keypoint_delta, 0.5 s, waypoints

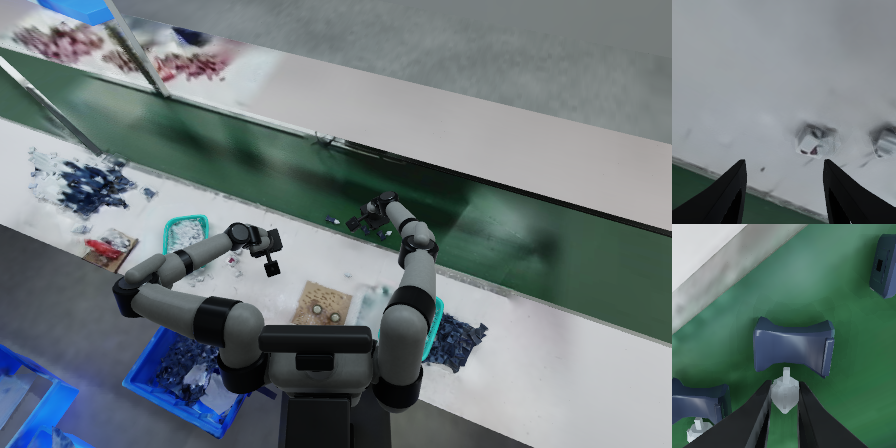R 114 1187 680, 0 100 0, -50 1 87, 14. L -252 1097 548, -8 97 25, -94 1 -33, 42. Camera 1198, -2 86 50, 100 2 0

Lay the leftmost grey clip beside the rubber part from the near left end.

R499499500502501492492500510 L501500500493499499502500503
